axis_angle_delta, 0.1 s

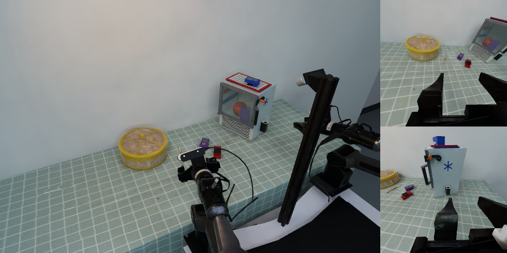R 200 -284 185, 94 9 -32, 10 -99 2, 61. L 185 244 173, 87 -26 -42, -20 -97 16, 85. Camera -441 580 841, 73 -37 -58, -45 -89 0

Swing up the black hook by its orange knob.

right position: 3.9 3.9 4.6; rotation: 0.16 -0.57 0.80 9.9; gripper: 4.2
left position: 2.8 -4.9 4.6; rotation: -0.19 -0.38 -0.91 10.3; gripper: 7.5
